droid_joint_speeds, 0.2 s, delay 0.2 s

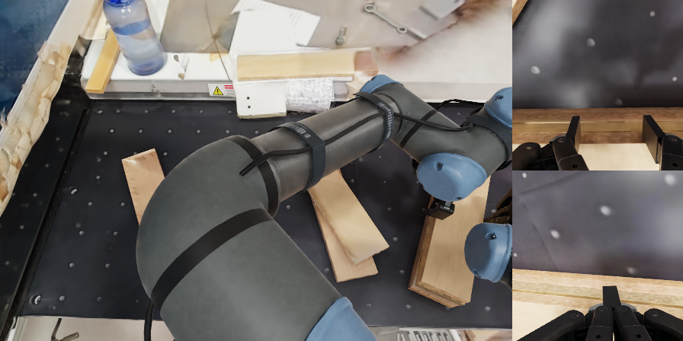R joints -98 -78 -144 -35 90 104, 337 -477 79, 22 -2 -98, -90 39 -21, 0. L joints -139 -133 -69 -68 87 -116, 385 -373 73, -3 -5 -100, 91 -41 0, 57. Camera 73 1 752, 49 3 -87, 4 -100 -2

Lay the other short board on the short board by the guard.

[0.18, 0.34, 0.28, -0.61, 0.03, -0.11, 1.00, 0.11, 0.35, -0.17, -0.16, -0.02, -0.20, 0.34]
